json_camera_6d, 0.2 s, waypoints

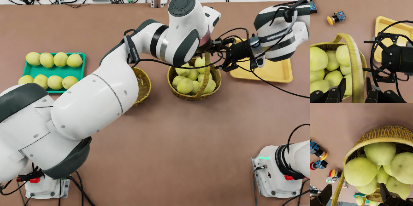R 287 -211 915, -69 13 71, -4 97 -22, 88. L 214 -201 785, 42 12 90, 91 -12 -41, 40. Camera 938, -1 -35 -94
{"right": {"position": [0.287, -0.211, 0.915], "rotation": [0.721, 0.179, 0.669, -0.038, 0.975, -0.221], "gripper": 0.088}, "left": {"position": [0.214, -0.201, 0.785], "rotation": [-0.059, -0.985, 0.160, 0.905, -0.121, -0.407], "gripper": 0.040}}

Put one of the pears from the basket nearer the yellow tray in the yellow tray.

{"right": {"position": [0.287, -0.211, 0.915], "rotation": [0.721, 0.180, 0.669, -0.038, 0.975, -0.221], "gripper": 0.089}, "left": {"position": [0.216, -0.201, 0.778], "rotation": [-0.058, -0.985, 0.163, 0.902, -0.122, -0.414], "gripper": 0.000}}
